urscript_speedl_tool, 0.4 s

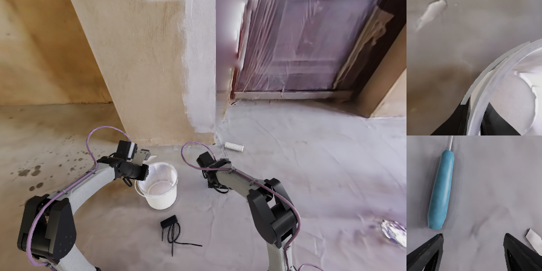R 79 795 464, 26 88 39, 96 -20 -20, 59. L -277 748 486, 20 88 44, 96 -9 -26, 9. Camera 878, -1 72 69, 100 2 0

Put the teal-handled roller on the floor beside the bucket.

speedl(in_tool([0.015, -0.058, 0.012, 0.09, 0.19, 0.23]), a=5) # right
rq_move(85) # right
speedl(in_tool([-0.009, -0.004, 0.008, 0.01, -0.03, 0.00]), a=5) # left
rq_move(255) # left
